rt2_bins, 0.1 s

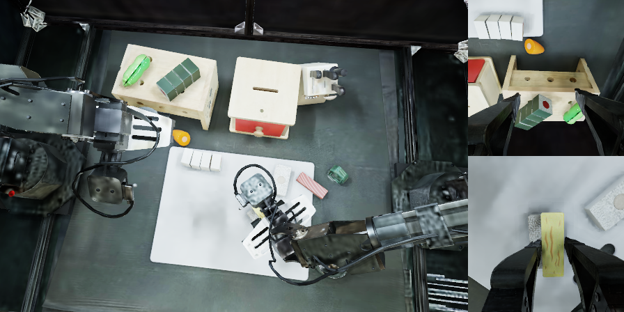R -62 -74 49, 26 20 -95, 65 -76 2, 24. L 70 172 210, 25 -1 -97, 2 100 0, 61. Camera -104 -3 728, 25 2 -97, 8 -100 0

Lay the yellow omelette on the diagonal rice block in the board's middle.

0 128 128 125 128 128 128 183 128 128 128 128 128 127 0
